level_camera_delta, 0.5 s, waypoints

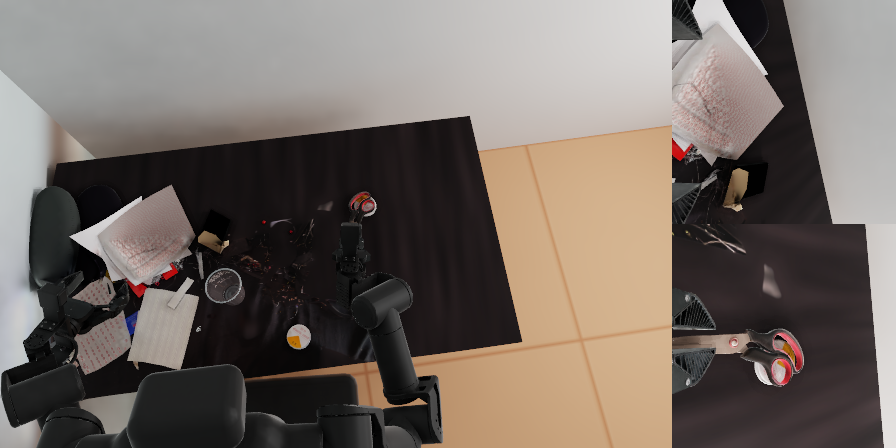R 48 1304 362, 4 76 65, 100 -2 -4, 17. L -541 1177 239, 20 58 79, 97 0 -25, 108. Camera 1386, 0 95 30, 100 0 0

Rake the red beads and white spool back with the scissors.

R499478502501500501483
